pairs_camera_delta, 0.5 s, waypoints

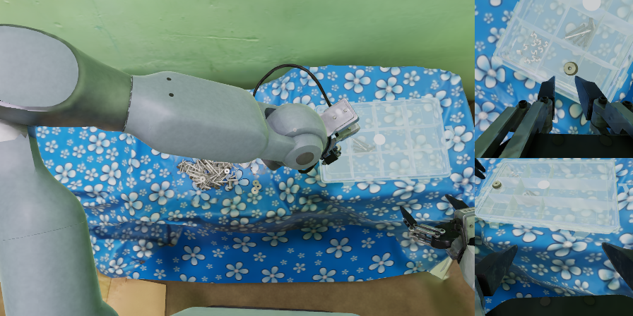R 402 93 742, -15 -55 82, 97 -24 2, 101. L 213 -30 786, 43 1 90, 48 84 -24, 25. Camera 873, -9 -31 -95

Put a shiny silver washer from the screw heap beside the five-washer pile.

L: position x=-194 y=+40 z=+27 rotation rx=-3.5 ry=-0.6 rz=+0.4 grip=+1
